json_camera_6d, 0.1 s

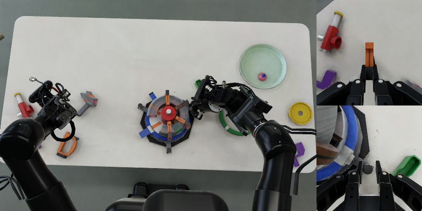R 133 -12 1344, -42 0 91, 42 -89 20, 27. L -385 -16 1277, -35 -15 92, 71 -68 16, 13. Camera 1358, 0 -21 -98
{"right": {"position": [0.133, -0.012, 1.344], "rotation": [-0.806, -0.464, -0.367, 0.420, -0.886, 0.197], "gripper": 0.027}, "left": {"position": [-0.385, -0.016, 1.277], "rotation": [-0.608, -0.712, -0.352, 0.712, -0.685, 0.157], "gripper": 0.013}}

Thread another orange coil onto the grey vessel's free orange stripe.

{"right": {"position": [0.135, -0.009, 1.338], "rotation": [-0.806, -0.465, -0.366, 0.418, -0.885, 0.204], "gripper": 0.028}, "left": {"position": [-0.385, -0.016, 1.277], "rotation": [-0.608, -0.713, -0.350, 0.712, -0.684, 0.157], "gripper": 0.000}}
